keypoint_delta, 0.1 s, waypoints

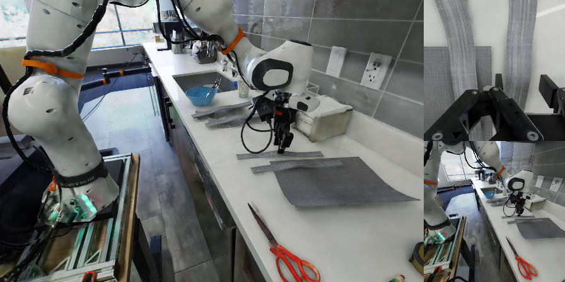R 222 437 613, -3 100 0, 0 0 100, 48. Camera 475, -2 55 84, 100 4 0

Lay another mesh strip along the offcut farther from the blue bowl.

R501517500509500504507500495
